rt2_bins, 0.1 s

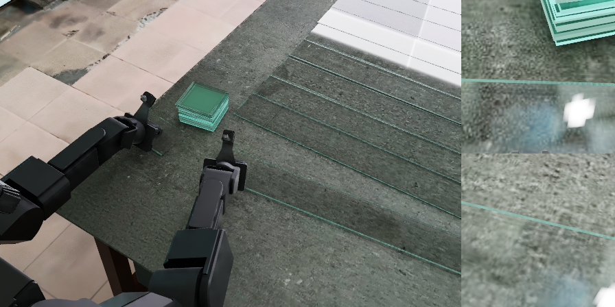R 658 10 16, 74 30 -60, 37 -93 0, 8. L 656 237 16, 79 -4 -61, -6 -100 -1, 10. Camera -83 -476 1055, 56 36 -75, 55 -84 0

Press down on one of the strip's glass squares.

0 128 128 128 128 128 128 231 118 126 129 128 128 128 232
